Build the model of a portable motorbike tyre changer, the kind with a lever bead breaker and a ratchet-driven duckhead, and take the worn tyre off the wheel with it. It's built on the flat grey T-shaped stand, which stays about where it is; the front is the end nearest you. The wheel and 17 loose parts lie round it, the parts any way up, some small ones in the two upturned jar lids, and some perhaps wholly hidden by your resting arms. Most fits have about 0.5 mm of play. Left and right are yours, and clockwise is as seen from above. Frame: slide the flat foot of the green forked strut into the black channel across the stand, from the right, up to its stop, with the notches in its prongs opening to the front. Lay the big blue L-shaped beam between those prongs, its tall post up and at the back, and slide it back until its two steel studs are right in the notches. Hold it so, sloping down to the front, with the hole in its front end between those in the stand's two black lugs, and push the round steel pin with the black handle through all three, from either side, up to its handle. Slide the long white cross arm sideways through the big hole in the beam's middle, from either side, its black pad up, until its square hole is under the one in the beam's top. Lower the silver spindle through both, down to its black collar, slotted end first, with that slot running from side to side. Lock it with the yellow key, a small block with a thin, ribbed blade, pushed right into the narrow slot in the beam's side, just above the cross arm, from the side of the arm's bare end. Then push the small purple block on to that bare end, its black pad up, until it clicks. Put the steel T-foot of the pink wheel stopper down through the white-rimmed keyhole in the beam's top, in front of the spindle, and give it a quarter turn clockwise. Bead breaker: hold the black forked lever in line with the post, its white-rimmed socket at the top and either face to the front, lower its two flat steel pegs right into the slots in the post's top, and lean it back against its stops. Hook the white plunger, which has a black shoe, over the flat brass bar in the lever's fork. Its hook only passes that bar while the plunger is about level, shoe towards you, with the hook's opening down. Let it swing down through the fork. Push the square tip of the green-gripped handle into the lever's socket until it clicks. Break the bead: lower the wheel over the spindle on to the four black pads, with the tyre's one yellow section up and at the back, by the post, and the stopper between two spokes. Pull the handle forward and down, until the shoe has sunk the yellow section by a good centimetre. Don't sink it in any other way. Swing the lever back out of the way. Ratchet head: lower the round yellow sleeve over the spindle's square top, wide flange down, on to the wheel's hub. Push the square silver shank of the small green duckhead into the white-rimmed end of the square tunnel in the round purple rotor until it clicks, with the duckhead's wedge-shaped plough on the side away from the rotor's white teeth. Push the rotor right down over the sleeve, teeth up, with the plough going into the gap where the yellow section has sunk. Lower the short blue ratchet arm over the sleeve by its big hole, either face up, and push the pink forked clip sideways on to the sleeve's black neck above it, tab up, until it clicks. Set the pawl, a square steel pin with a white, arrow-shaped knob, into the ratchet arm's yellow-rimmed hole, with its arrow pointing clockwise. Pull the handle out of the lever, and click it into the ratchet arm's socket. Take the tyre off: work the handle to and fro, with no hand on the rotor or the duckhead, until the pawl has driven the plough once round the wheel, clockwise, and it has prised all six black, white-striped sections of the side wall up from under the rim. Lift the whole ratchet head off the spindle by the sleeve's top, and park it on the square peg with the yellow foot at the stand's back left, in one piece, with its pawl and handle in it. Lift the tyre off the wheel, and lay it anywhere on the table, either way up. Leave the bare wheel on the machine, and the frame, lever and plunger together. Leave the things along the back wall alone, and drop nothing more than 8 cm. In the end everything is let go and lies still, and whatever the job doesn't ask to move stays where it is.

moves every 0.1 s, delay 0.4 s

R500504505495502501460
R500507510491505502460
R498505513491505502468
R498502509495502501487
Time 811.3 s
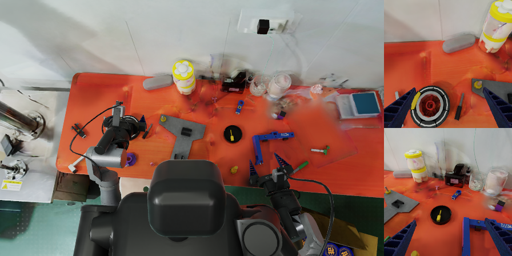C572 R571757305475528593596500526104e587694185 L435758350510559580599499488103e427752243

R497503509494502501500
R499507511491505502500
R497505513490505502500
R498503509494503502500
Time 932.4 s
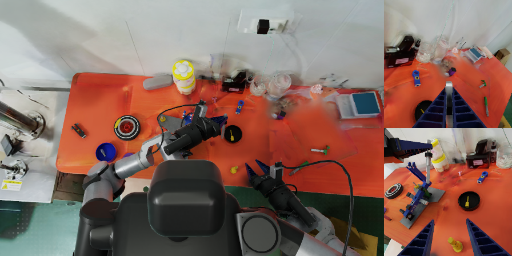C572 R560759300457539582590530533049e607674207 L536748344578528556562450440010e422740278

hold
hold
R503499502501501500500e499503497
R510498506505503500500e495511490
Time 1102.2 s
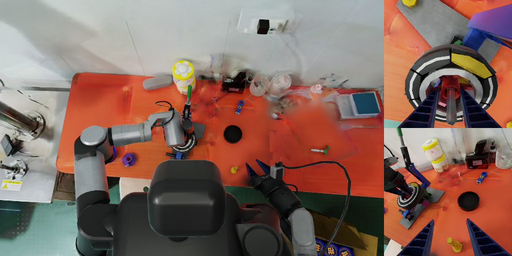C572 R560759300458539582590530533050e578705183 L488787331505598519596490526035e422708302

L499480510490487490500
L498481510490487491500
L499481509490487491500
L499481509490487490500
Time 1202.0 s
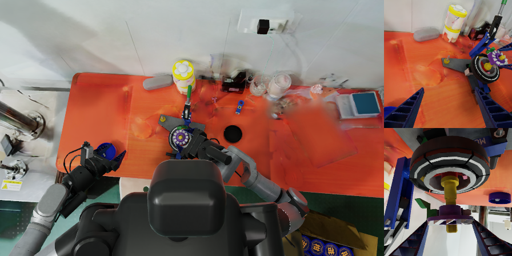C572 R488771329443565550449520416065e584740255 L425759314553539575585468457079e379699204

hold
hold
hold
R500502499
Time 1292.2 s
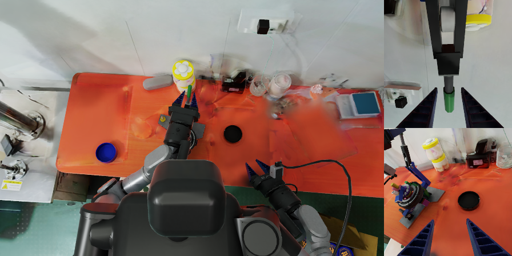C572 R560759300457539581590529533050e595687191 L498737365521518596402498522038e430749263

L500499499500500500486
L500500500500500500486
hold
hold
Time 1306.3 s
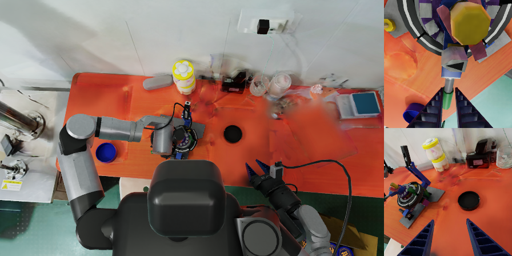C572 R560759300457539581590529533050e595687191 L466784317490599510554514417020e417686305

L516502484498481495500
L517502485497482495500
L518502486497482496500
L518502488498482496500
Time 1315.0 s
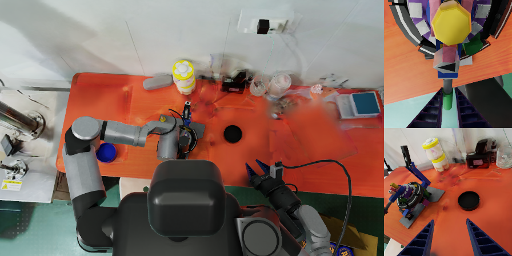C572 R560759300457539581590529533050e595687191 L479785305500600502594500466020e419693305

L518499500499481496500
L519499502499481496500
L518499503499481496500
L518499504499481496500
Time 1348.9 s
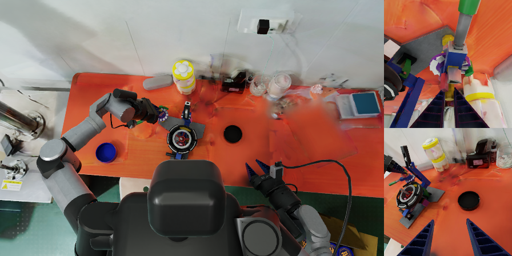C572 R560759300457539581590529533050e595687191 L464782362542587526448499586014e396705290

L500507500
L500506500
L500506500
L500506500
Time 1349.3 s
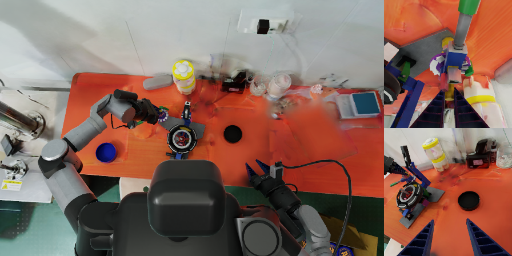C572 R560759300457539581590529533050e595687191 L464785362542587526448499586014e396706290

L500507500
L500506499
L500505500
L500504500
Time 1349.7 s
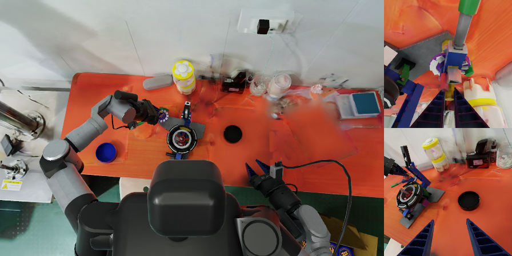C572 R560759300457539581590529533050e595687191 L464787362542587526448499586014e397708290

L500504500
L500503500
L500503499
L500500500
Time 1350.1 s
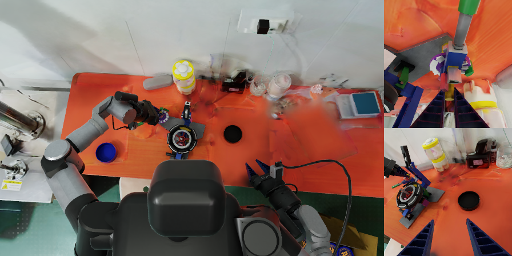C572 R560759300457539581590529533050e595687191 L464789362542587526448499586014e397708290

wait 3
L500501500500500500514
L500501500500500500513
L500501500500500500510
hold
hold
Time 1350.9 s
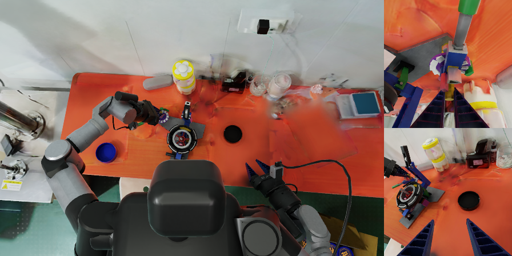C572 R560759300457539581590529533050e595687191 L464789362542587526448499586015e398709290

hold
hold
hold
hold
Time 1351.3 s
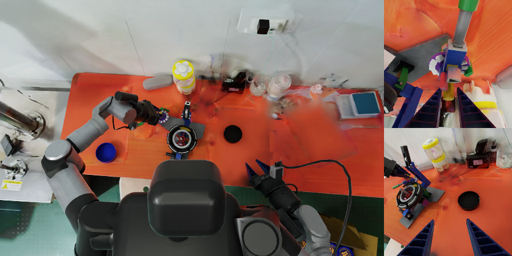C572 R560759300457539581590529533050e595687191 L464789362542587526448499586025e397708290

hold
L495491497500500500505
L491481494500500500505
L492475491501502501500
L497475488501504502500
L512481486503509504500
L524487483504514506500
L530491479504516507500
L529491480504516508500
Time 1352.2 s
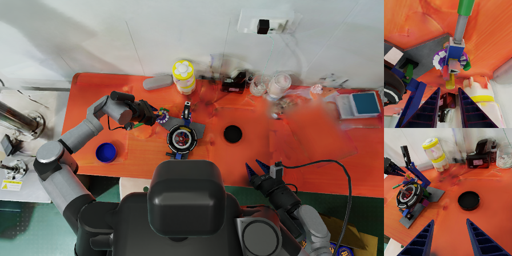C572 R560759300457539581590529533050e595687191 L461782359541587526449499586029e393705289

L518494488502509505500
L516494490503508504500
L516495488503509505500
L520494487502510504500
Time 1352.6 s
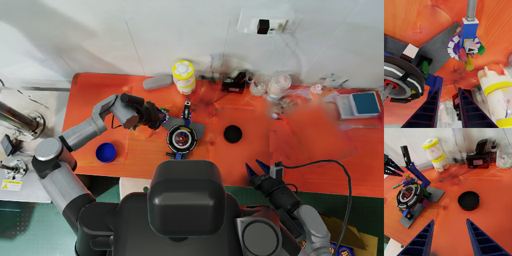C572 R560759300457539581590529533050e595687191 L470778353538590523467490594029e394701291

L510496494501506502500
L508497495502505502500
L508497493502505503500
L510497493501505502500
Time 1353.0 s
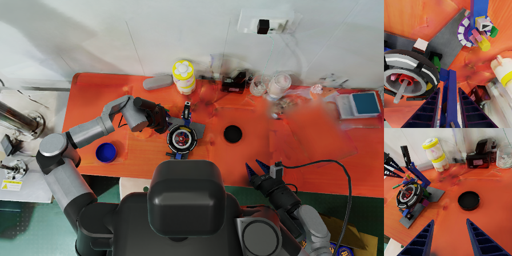C572 R560759300457539581590529533050e595687191 L477775348534591521480485597029e398700294

L508497495501504502500
L506498496501503502500
L505497496501503501500
L505498496501503501500
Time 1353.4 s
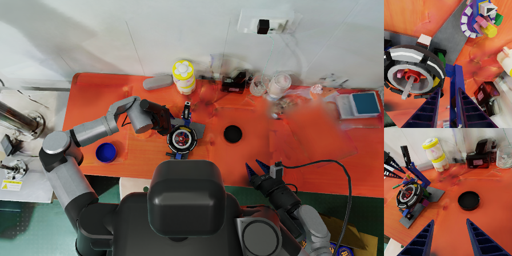C572 R560759300457539581590529533050e595687191 L480774345533592521488482598029e400699296

L505498496501503502500
L505498496501503502500
L503498498
hold
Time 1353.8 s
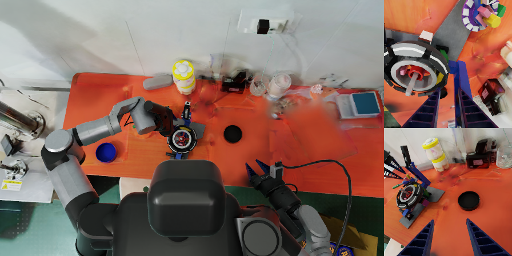C572 R560759300457539581590529533050e595687191 L483774344532592521492481598029e402699297

hold
hold
hold
hold
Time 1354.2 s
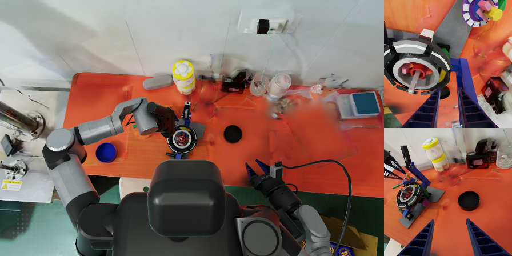C572 R560759300457539581590529533050e595687191 L484773343531593521496480598029e403699298

L503509502500500500483
L505517504500500500483
L503515503499500500489
L501512502
L503511502
L502512502
L501508502
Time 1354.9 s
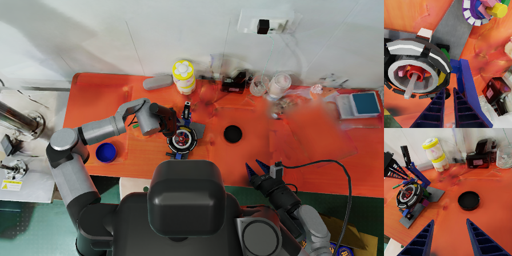C572 R560759300457539581590529533050e595687191 L486777344531593521496479598014e405700298

L500506501
L501506501
L501507501
L501507501
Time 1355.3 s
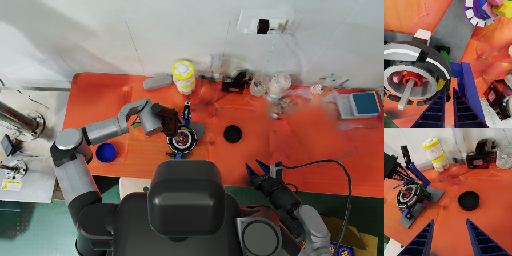C572 R560759300457539581590529533050e595687191 L487781345531593520496480598013e407702298

L501507501
L500506501
L500504501
L499502501
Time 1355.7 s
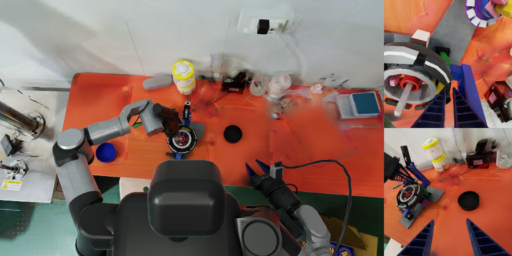C572 R560759300457539581590529533050e595687191 L488783345531593520496480598013e408704299

hold
hold
hold
hold
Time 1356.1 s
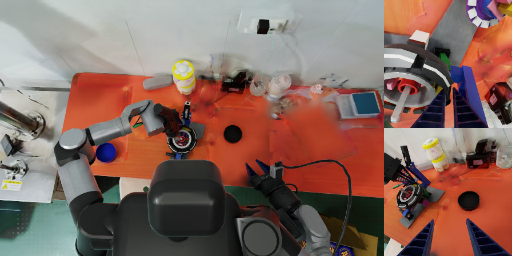C572 R560759300457539581590529533050e595687191 L488784345531593520496480598013e408704299

L499501500500500500487
L500501500500500500487
L500500500500500500495
L499500500500500500495
L500500500500500500495
hold
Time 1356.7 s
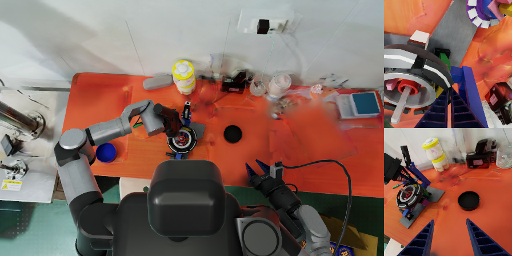C572 R560759300457539581590529533050e595687191 L488784345531593520496480598006e408704299

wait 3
L499493499
L499486497
L500481497
L501480497
L501475496
L501469495
L501463494
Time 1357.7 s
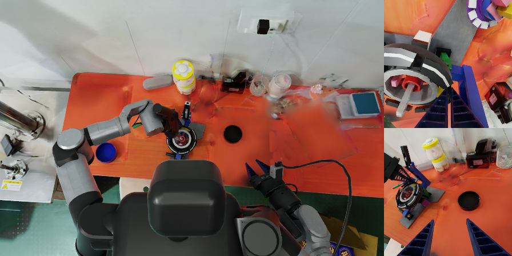C572 R560759300457539581590529533050e595687191 L487782344530593520496480598006e407703299

L500460493
L501474496
L502490500
hold
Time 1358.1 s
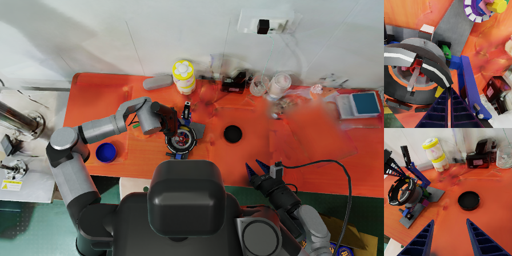C572 R560759300457539581590529533050e595687191 L487772342530593520496481598005e405698299

hold
hold
hold
hold
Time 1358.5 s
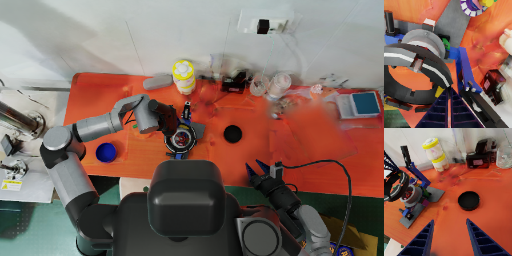C572 R560759300457539581590529533050e595687191 L487764341531593520496480598005e402694298

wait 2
L488498496498501499495
L475496493496502498495
L467503494495502498495
L468510494494502498495
L465513494493502498495
L477508498496501499495
L479512499497499500495
L475517496495501500495
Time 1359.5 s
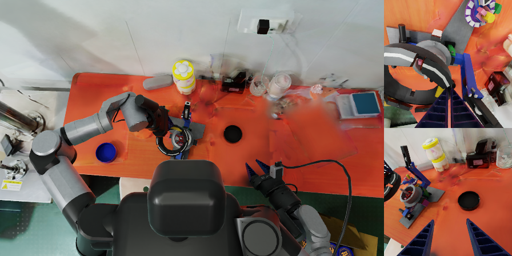C572 R560759300457539581590529533050e595687191 L477764338534593513500486599005e396693294

L467521495494500501495
L479514497497499501495
L481517497497499502495
L478522497496499502495
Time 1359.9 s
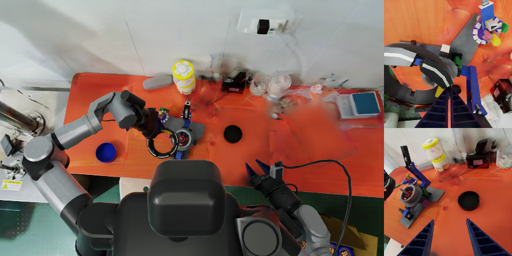C572 R560759300457539581590529533050e595687191 L467768336536593506503492600005e391694290

L473528495495498503496
L483518496497499502496
L484519496498499502496
L481525497497499502495
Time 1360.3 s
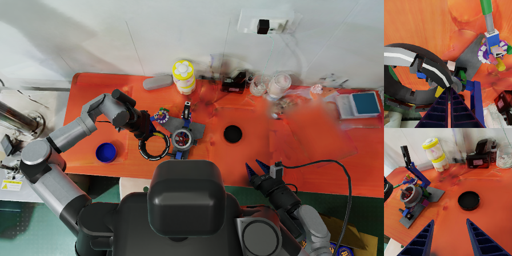C572 R560759300457539581590529533050e595687191 L458775335534594501503497600005e388695287

L476531495496498504496
L485520497498498503496
L488518497498499502496
L488519498
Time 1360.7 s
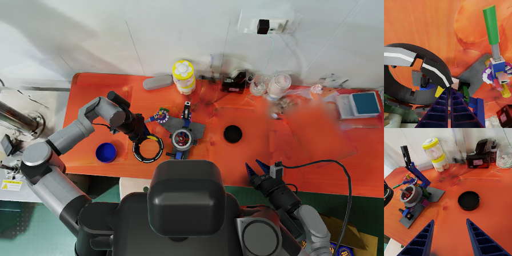C572 R560759300457539581590529533050e595687191 L450784334531595498502501600005e388698286

L487520496498499502496
L490516497498499502496
L493513498
L495511499
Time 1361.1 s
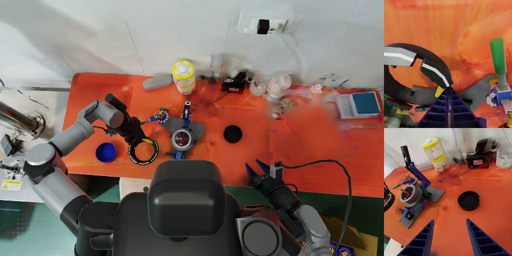C572 R560759300457539581590529533050e595687191 L443792333528596495501505600005e388701285

L498510499
L500509499
L499508499
L499508499
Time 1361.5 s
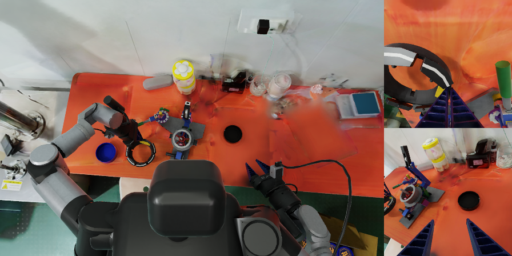C572 R560759300457539581590529533050e595687191 L440798332526596494500506600005e389704285

L499508499
L499508498
L499505499
L499503499
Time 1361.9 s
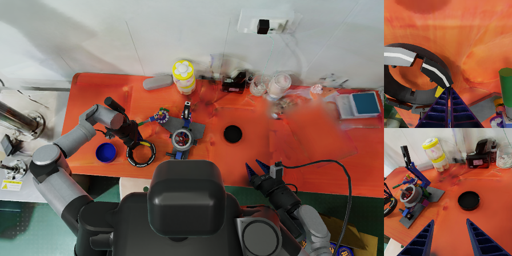C572 R560759300457539581590529533050e595687191 L440801332526596494500506600005e390705285

hold
hold
hold
L500503499
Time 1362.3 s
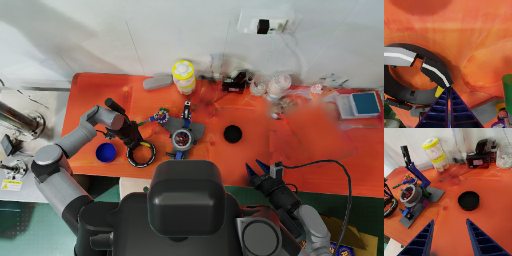C572 R560759300457539581590529533050e595687191 L440803332526596494500507600005e390706285

L500505499499499501496
L500505499
L499504500
L499504501
L500504500
L500504500
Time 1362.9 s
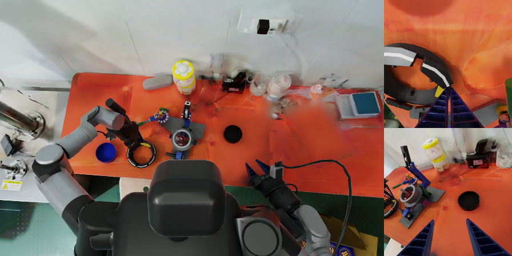C572 R560759300457539581590529533050e595687191 L440804332526596493499507600005e391707285

L500503500
L500500500
hold
L500499500
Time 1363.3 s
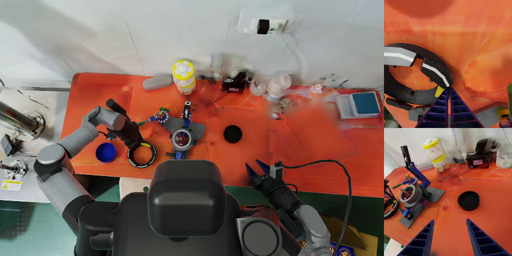C572 R560759300457539581590529533050e595687191 L440806332525596493499507600005e392708286

L499498500
hold
hold
hold
hold
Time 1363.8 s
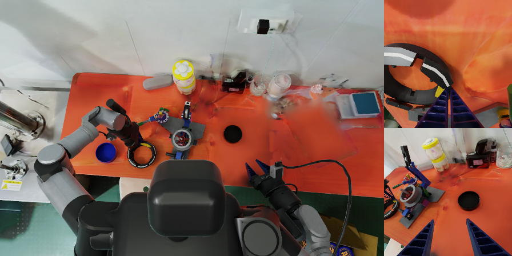C572 R560759300457539581590529533050e595687191 L440806332525596493499508600005e392708286

L500500500500500500514
L500500500500500500513
L500500500500500500510
hold
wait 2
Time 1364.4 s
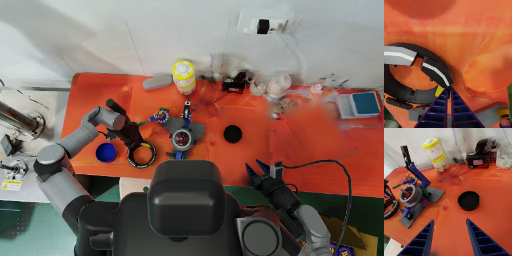C572 R560759300457539581590529533050e595687191 L439805332525597493499508600011e391708286

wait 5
L497488501500500500533
L494477502500500500533
L493471504500500500521
L494471502500500500505
L492463502
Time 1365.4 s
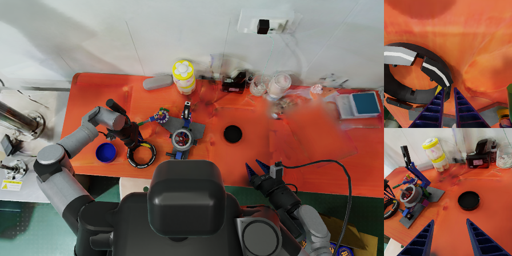C572 R560759300457539581590529533050e595687191 L439805332525597493499508600023e391707285

L490455502
L489451502
L489451502
L494471501
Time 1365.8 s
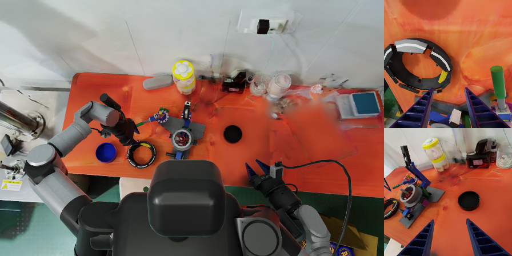C572 R560759300457539581590529533050e595687191 L436793332525597492498508600049e387700284

L499491502
hold
hold
hold
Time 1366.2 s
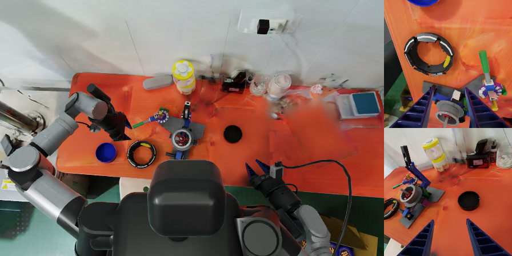C572 R560759300457539581590529533050e595687191 L432775332525597493498508600049e383691282

hold
hold
hold
hold
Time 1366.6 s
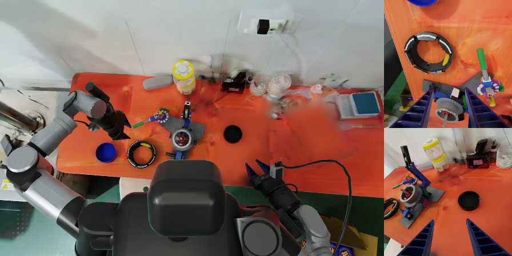C572 R560759300457539581590529533050e595687191 L431774333525597493498508600049e383690282

hold
hold
hold
hold
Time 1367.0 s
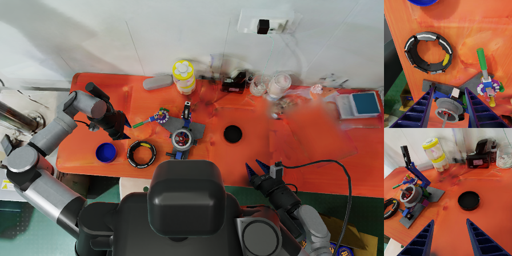C572 R560759300457539581590529533050e595687191 L432774333525597493498508600049e383690282

hold
hold
hold
hold
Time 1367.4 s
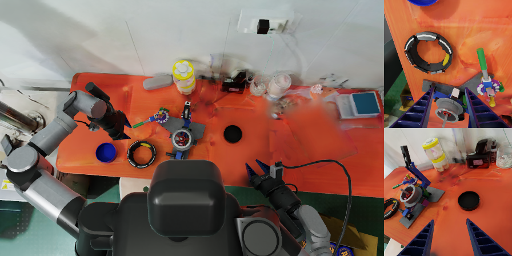C572 R560759300457539581590529533050e595687191 L432774333525597493498508600049e383690282

done
